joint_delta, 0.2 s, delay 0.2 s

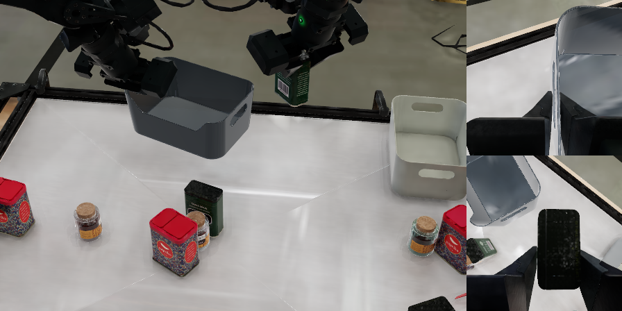R joints -17 101 106 -77 15 32, 157 -111 242, 33 21 -92, 61 -79 3, 32. L joints 30 92 66 -38 -15 -34, 231 156 129, 44 -25 -86, -38 -92 7, 2. Camera -747 -124 817, 76 9 -64, 12 -99 0

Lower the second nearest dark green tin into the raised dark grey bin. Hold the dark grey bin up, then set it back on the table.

R485624668482448357468 L410592617440446381498
